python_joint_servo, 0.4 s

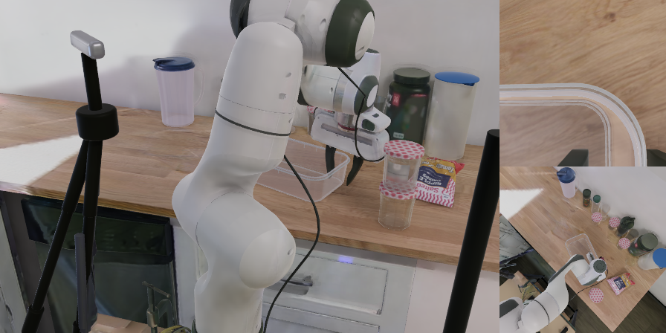R joints -43 14 29 -120 -4 135 57, 569 -122 33, 3 8 -100, -39 -92 -9, 50. Camera -612 -202 620, 87 24 -43, 27 -96 0
arm.servo_j([-0.743, 0.248, 0.512, -2.091, -0.066, 2.357, 1.001])
arm.gripper.move(0.050)

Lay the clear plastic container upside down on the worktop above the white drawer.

arm.servo_j([-0.744, 0.239, 0.512, -2.099, -0.063, 2.358, 1.000])
arm.gripper.move(0.049)
